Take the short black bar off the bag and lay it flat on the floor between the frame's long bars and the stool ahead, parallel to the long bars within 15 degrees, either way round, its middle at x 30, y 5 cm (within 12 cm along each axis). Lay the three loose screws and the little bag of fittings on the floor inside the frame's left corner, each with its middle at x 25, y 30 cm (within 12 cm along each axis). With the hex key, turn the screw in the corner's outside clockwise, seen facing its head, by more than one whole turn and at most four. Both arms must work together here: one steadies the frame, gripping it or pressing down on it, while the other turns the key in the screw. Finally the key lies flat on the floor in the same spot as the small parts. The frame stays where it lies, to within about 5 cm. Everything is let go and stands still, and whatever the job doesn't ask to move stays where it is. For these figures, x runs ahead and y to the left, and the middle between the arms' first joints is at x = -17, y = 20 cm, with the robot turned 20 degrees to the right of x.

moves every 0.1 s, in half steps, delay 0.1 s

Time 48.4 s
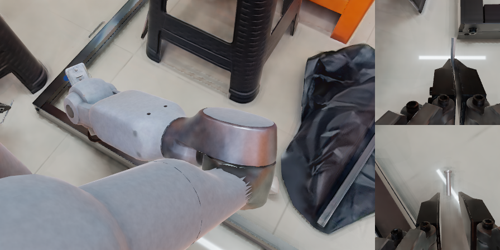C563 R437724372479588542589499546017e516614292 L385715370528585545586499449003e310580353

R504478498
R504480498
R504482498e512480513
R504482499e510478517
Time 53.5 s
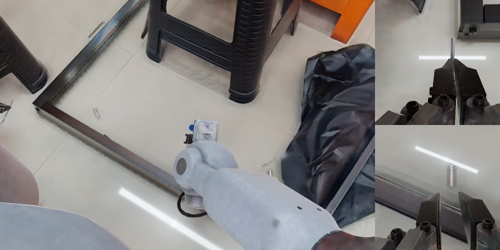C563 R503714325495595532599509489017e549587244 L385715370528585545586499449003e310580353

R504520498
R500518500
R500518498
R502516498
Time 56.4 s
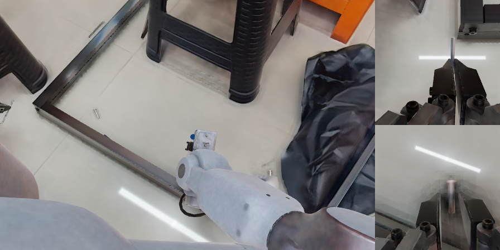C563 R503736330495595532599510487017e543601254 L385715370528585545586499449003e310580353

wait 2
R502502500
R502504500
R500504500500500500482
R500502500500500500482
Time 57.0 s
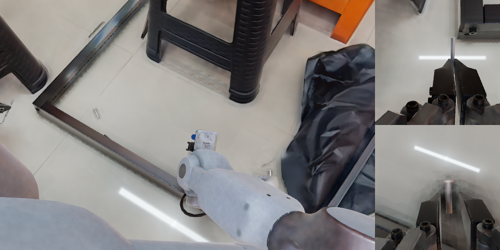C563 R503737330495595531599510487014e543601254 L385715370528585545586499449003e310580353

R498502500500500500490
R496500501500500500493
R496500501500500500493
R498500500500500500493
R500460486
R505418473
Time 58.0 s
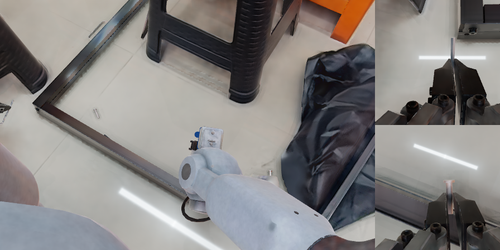C563 R505718323495595531599509487007e548589243 L385715370528585545586499449003e310580353

R499496504
R504498499
R504498501
R502498502
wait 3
R478500519502494500493
R454500536502486498493
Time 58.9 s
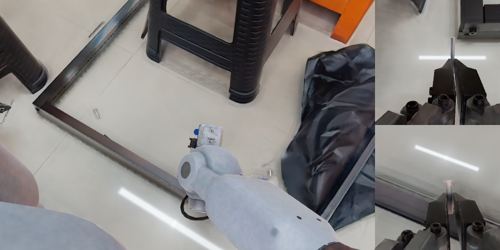C563 R504716323495595531599510487007e548589241 L385715370528585545586499449003e310580353

R437500546502482498493
R460500531502490500493
R464500531502490500493
R455502540504486498493
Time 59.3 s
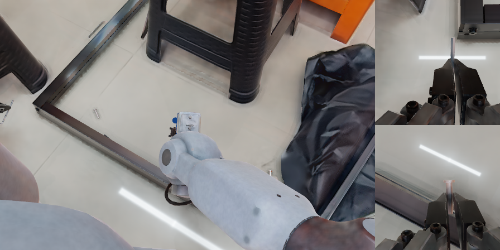C563 R495716330493594532600509496007e547593249 L385715370528585545586499449003e310580353

R438500550504482498493
R461502529502490498493
R464500531502490498493
R455502538502486498493
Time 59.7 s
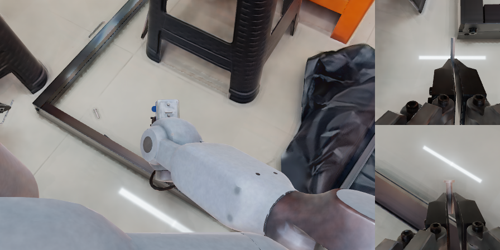C563 R485717338491594533600507506007e544597259 L385715370528585545586499449003e310580353

R438500548502484498493e481510571
R464502531502490498493e489498554
R466500531502490498493
R456504536502486498493
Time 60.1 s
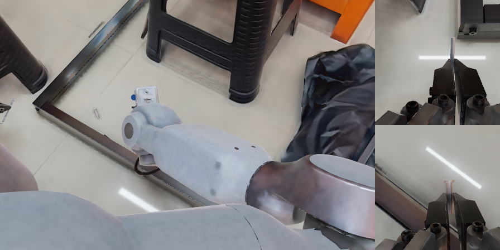C563 R476717345490594533599506515007e541599269 L385715370528585545586499449003e310580353

R438500548504484498493
R464502531502490498493
R464502531502490498493e481492555
R455502538502486498493e472490568
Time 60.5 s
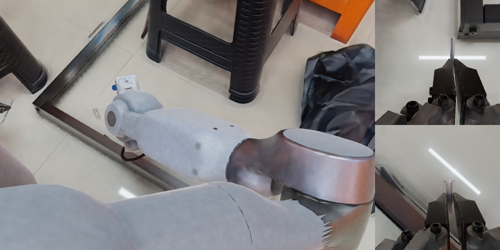C563 R467717352488593534597504523007e537601277 L385715370528585545586499449003e310580353

R440498550504482498493
R466502531502490498493
R464504531502488498493
R455504538502486498493e465496555
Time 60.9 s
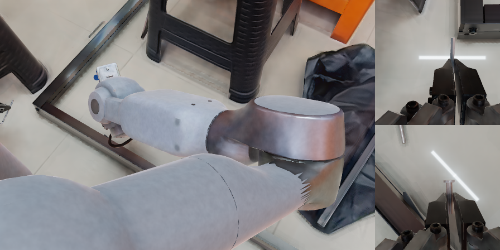C563 R457717360486593534594502533007e530600290 L385715370528585545586499449003e310580353

R440502548502484498493e456496562
R470502530502490498493
R473520526502490498493
R466538531502488498493
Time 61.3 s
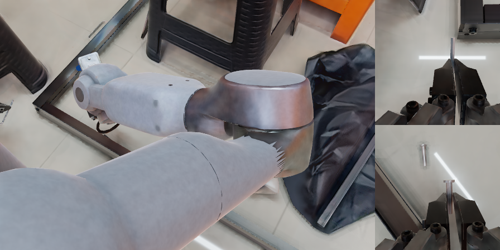C563 R448717366484593534591501541007e524600298 L385715370528585545586499449003e310580353

R465532525502492498493
R489546509
R501566504
R498578498
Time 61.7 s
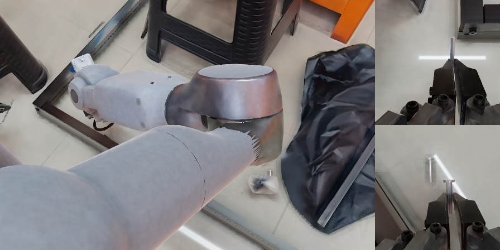C563 R443725371484592534589499546007e516604302 L385715370528585545586499449003e310580353

R500558498
R502538500e482530486
R502518502e494520487
R498508498
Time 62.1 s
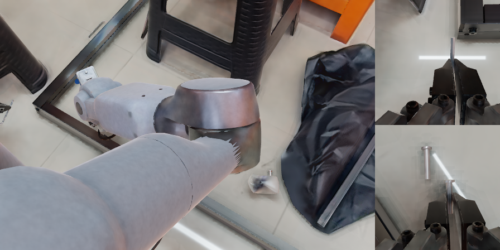C563 R443735371484593534589498546007e511610302 L385715370528585545586499449003e310580353

R500500500498500502514
R500500500498500502512
R502500502500500500509
hold
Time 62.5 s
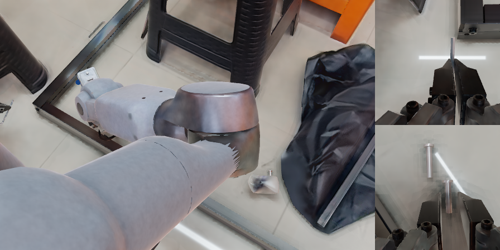C563 R443736371483593533589500546017e511610301 L385715370528585545586499449003e310580353

hold
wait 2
R505462491
R508424481
R508402481
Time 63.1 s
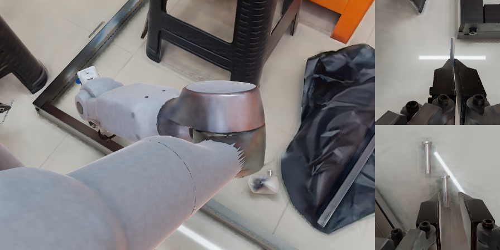C563 R444732369484593533589499545018e514609300 L385715370528585545586499449003e310580353

R499398480
R496436488
R494474499
R498498498
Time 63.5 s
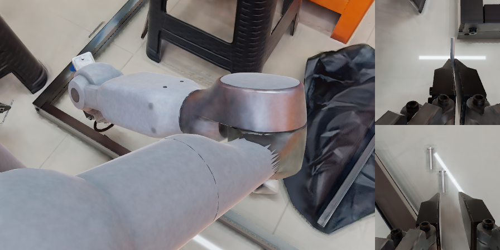C563 R445717367484593534589499546018e523602298 L385715370528585545586499449003e310580353

hold
hold
R526500486500494500509
R553498473500490500509
R575498468500488500506
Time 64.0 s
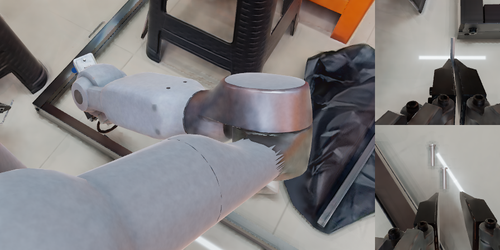C563 R448717365482593533588500548022e525600297 L385715370528585545586499449003e310580353

R544496478500492500500
R546496480500492500509e528460494
R549494474502488502509e531452492
R577498470502486498507
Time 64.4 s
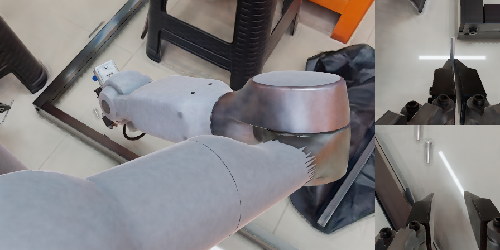C563 R458716360479592532584500554030e532593293 L385715370528585545586499449003e310580353

R547500476500490498500
R546498478500492498509
R551494473500488502509
R573496468500488500506
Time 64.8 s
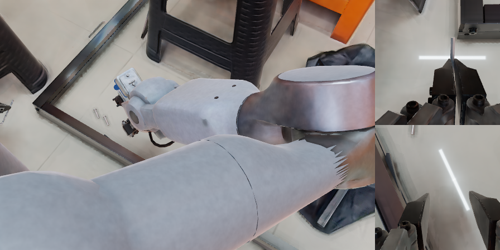C563 R469716355477592531580500561039e538586290 L385715370528585545586499449003e310580353

R550498479500492498500
R546498478500492500509
R551496473500488502509
R575498468500488498506
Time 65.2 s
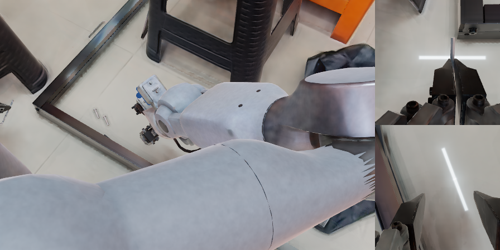C563 R480715350474592529575500566047e543580285 L385715370528585545586499449003e310580353

R548498482502492498500
R548498480500492500509
R553498471500488502509
R577500470500490498506
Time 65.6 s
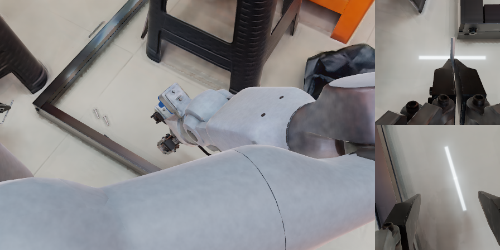C563 R490714345471592527570500572055e546575281 L385715370528585545586499449003e310580353

R552500479500494498500
R550498481500492500509e512492470
R555496473500488500509e513492464
R573498470502490500507
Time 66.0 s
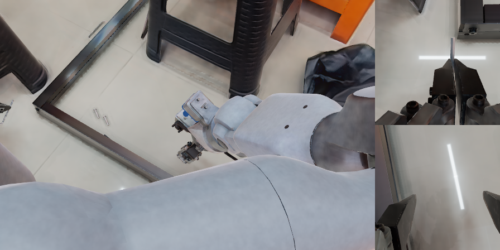C563 R499714341470592525565500576061e549571276 L385715370528585545586499449003e310580353

R546498482502492500500
R552500479500492498509
R555496473500488500509
R577498468500488498506
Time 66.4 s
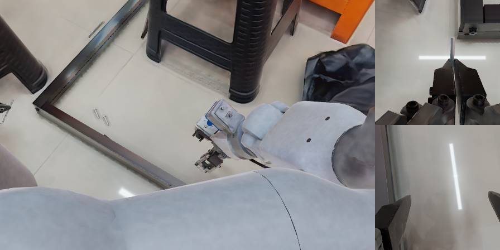C563 R510713336468592524559500581070e550569272 L385715370528585545586499449003e310580353

R552500479500494498500
R550500481500494500509e505500479
R555498473500488502509
R575498468500488500507
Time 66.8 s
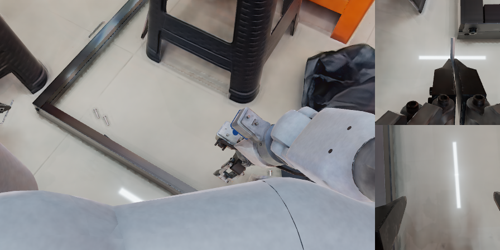C563 R522713330466591521552500585080e552567268 L385715370528585545586499449003e310580353

R550500479500492498500
R552500479500494498509
R557498472500488500508
R572498466500488498506
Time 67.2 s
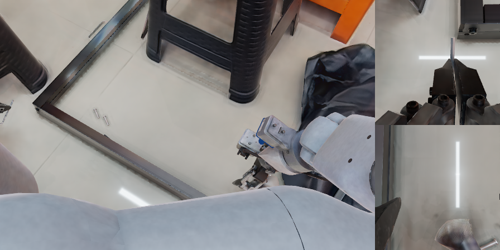C563 R533712326464591519546500589089e552567265 L385715370528585545586499449003e310580353

R552500477500494498500e502508482
R542500482500494500509e502510484
R534500485500494502509
R536500485500494498507
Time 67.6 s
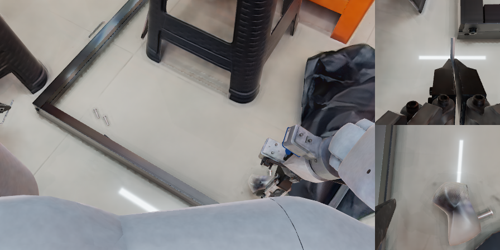C563 R542712321463591517541500591094e553568262 L385715370528585545586499449003e310580353

R528500486
R521500487500496500500
R519502490
R517502488500496500500
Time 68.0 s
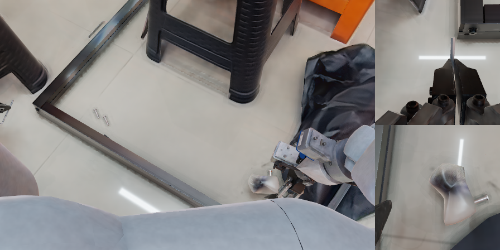C563 R547711320463591516538499592101e553568262 L385715370528585545586499449003e310580353

R515502488
R515502488
R515502488498498500500
R509502491
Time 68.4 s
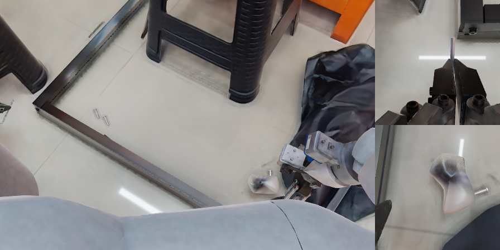C563 R551711318462591516537499593101e553569262 L385715370528585545586499449003e310580353

R503502496
R498502498
R496502499
R496502499
R498502498
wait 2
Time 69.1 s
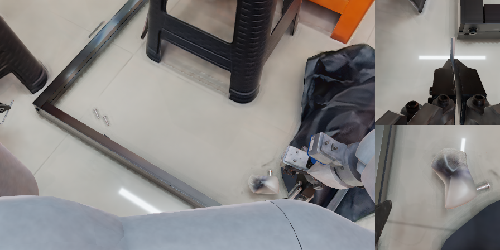C563 R552711317462591515536499593101e553570262 L385715370528585545586499449003e310580353

hold
hold
R502530504503500506484
R507558507505500509484
R512574500503500510488
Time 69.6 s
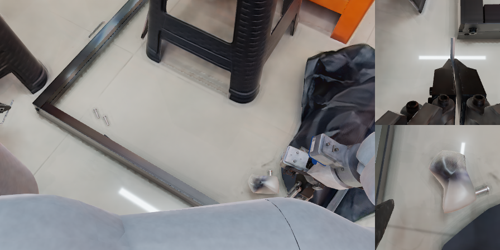C563 R551714318459590517535499593093e551574264 L385715370528585545586499449003e310580353

R502572504
R489572507
R479560511e472562506
R485538508e481544496
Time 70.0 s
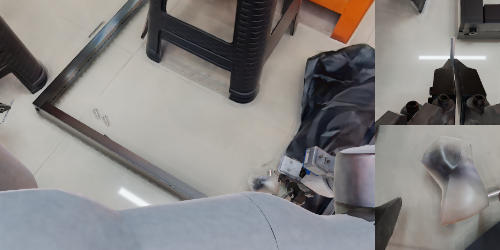C563 R550728319456588517535499594086e546588270 L385715370528585545586499449003e310580353

R495522507
R499508506500500500460
R500502502500500500460
R502500504500500500460
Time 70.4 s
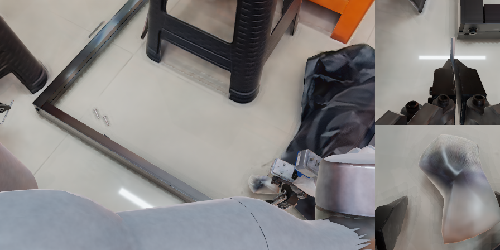C563 R548733320456588517535500594066e543594270 L385715370528585545586499449003e310580353

R502500502500500500460
R500500502502500500460
R500500502502502500460
R500500502500502500460
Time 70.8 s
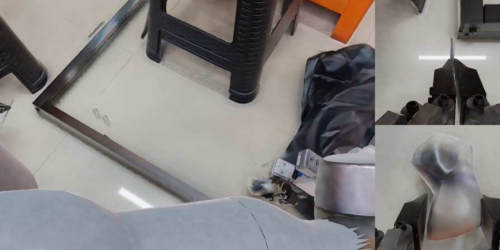C563 R548733320456588517535499594041e543594270 L385715370528585545586499449003e310580353

R500500500500500500460
R500474500
R500450500
R504434503
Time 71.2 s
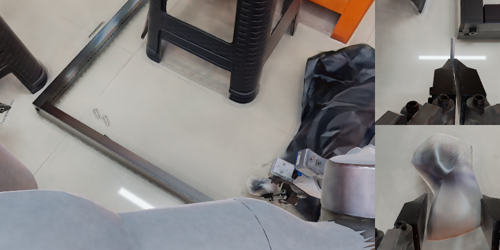C563 R548730320456588517535500594041e545591268 L385715370528585545586499449003e310580353

R499434504
R496460502e516472468
R496484502e505494479
R494498503
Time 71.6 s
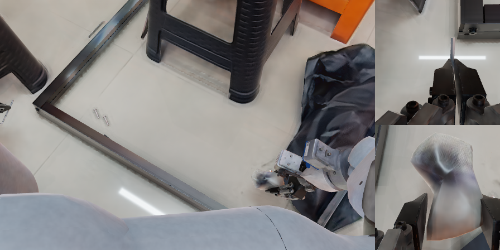C563 R549720320456588517535499594041e549582263 L385715370528585545586499449003e310580353

hold
hold
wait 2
R476500515500504500490
R450500533500506500490
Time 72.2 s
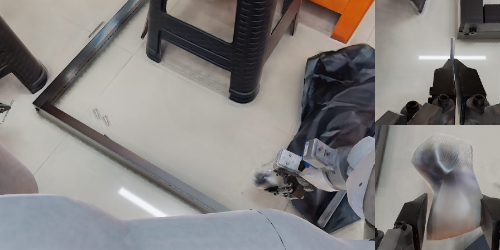C563 R548720320456588518536499593041e549583263 L385715370528585545586499449003e310580353

R431496545500506500490
R454496534
R454496534502504502490
R451498539502506500490
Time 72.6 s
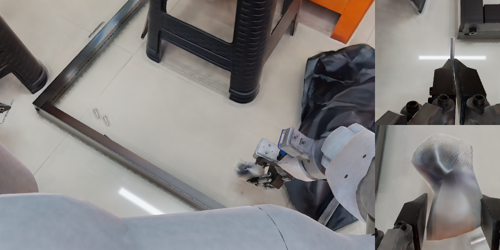C563 R538721326458589519540500592041e550582264 L385715370528585545586499449003e310580353

R431496545502506502490
R452496532e498508500
R456496532502504502490e496510499
R448500535500508500490
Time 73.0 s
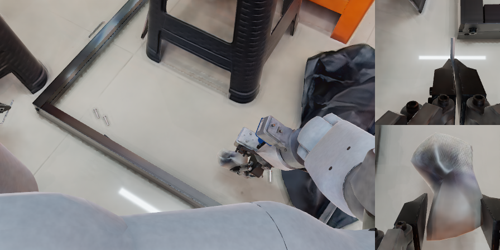C563 R528720333458588521544499590041e549582265 L385715370528585545586499449003e310580353

R431498543500506502490
R450498531
R455500530502504500490
R450502537500508498490
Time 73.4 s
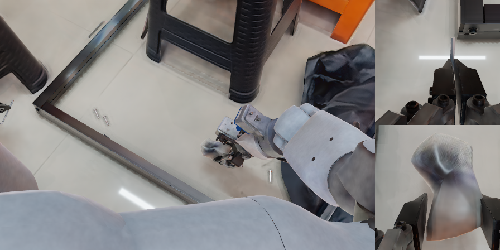C563 R519720340459588523547499588041e548584267 L385715370528585545586499449003e310580353

R427498544500506502490
R452496530e493516507
R457498528502504502490e492518503
R448500535500508500490
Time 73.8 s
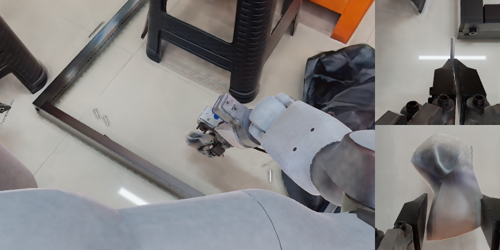C563 R509720346460588524550500586041e547586270 L385715370528585545586499449003e310580353

R431500543500506500490
R450498531
R457498528502504502490
R452500534502508500490
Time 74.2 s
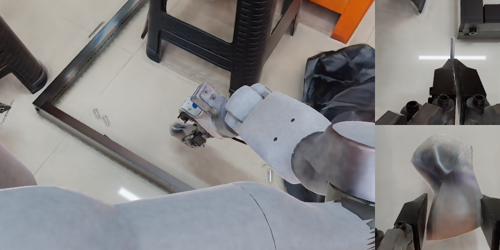C563 R499721353461589526555499584041e544589274 L385715370528585545586499449003e310580353

R431498543500508502490
R451498528
R455500530502504500490e485524512
R452502536502506498490e480528515
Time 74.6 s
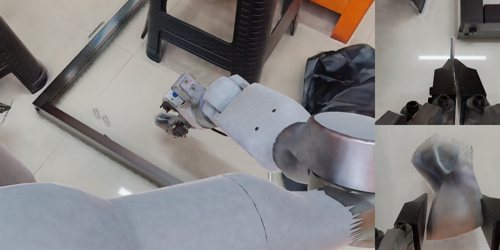C563 R489721359462588528559500581041e541592278 L385715370528585545586499449003e310580353

R427498544502506502490
R453498530
R457500528500504502490
R452502536500508500490
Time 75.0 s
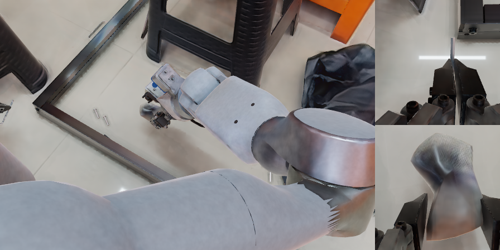C563 R479721365463588529562499579041e537597282 L385715370528585545586499449003e310580353

R433498545500508500490
R455498528
R459500529502504500490
R454502536500508500490
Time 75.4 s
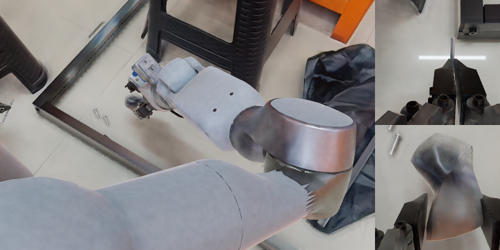C563 R469721372465588531565499576041e532600287 L385715370528585545586499449003e310580353

R433500543500508502490
R457500530
R461502527500506500490
R454506536500508498490
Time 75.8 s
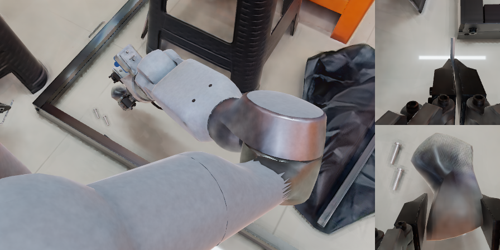C563 R460721378466588532568500573041e526604292 L385715370528585545586499449003e310580353

R441502540502506500490
R457530528
R473556522500504500490
R481556512
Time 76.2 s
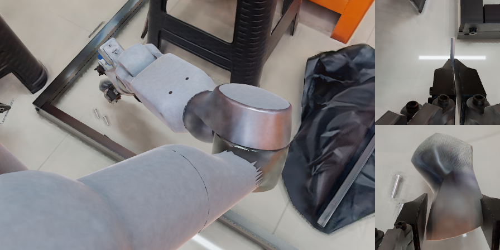C563 R450724385467588534571499570041e518609296 L385715370528585545586499449003e310580353

R495540505
R504530503
R504518501
R500508500
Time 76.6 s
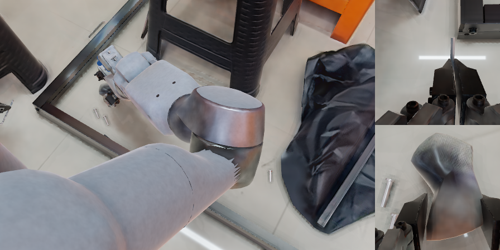C563 R448732386467588534572500570041e512612298 L385715370528585545586499449003e310580353

R500500500500500500530
R498500500500500500530
R498500500500500500527
R500500500500500500510
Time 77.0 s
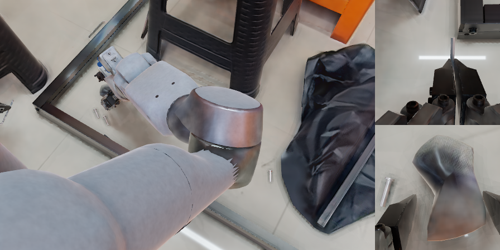C563 R448732386467588534572500570064e511613298 L385715370528585545586499449003e310580353

hold
hold
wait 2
R509462491
R518424482
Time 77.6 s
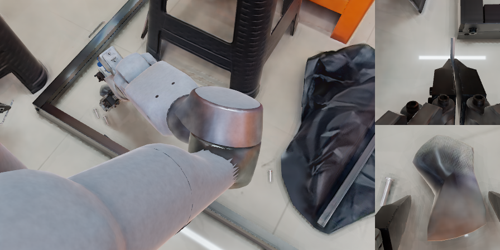C563 R448731385468588533572500570070e513612298 L385715370528585545586499449003e310580353

R522400485
R514396484
R505436491
R500474500
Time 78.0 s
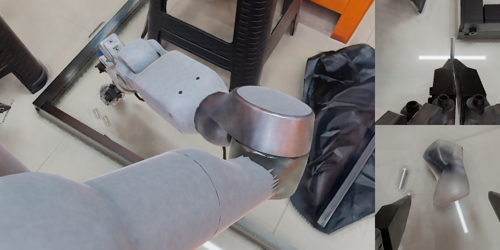C563 R453715381468589533572500569070e524605293 L385715370528585545586499449003e310580353

hold
hold
hold
R528500484500506498495
R552498469500510498495
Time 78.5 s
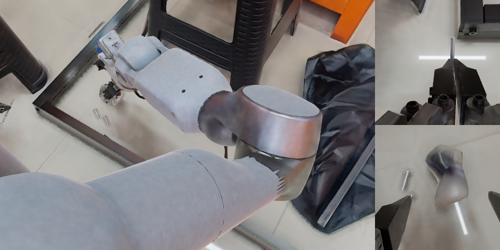C563 R452713381467588534572500570070e525604293 L385715370528585545586499449003e310580353

R563500460500512500500
R537498473500508502500
R535498473500508502494e528474482
R545496470500510502494e533468478
